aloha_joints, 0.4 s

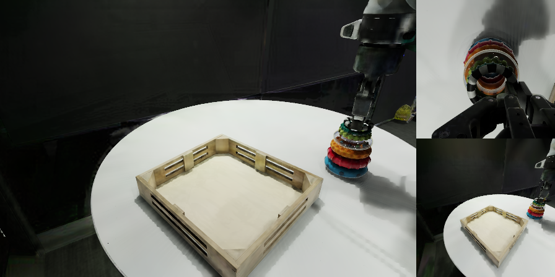R joints 17 2 -13 -129 -1 131 -17, 523 33 141, 0 -1 -100, -38 92 -1, 11. Camera 281 549 376, 77 -42 -49, -50 -86 -4
[0.299, 0.026, -0.235, -2.256, -0.023, 2.282, -0.303, 0.12]

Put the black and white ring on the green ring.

[0.298, 0.032, -0.235, -2.243, -0.016, 2.275, -0.307, 0.00]
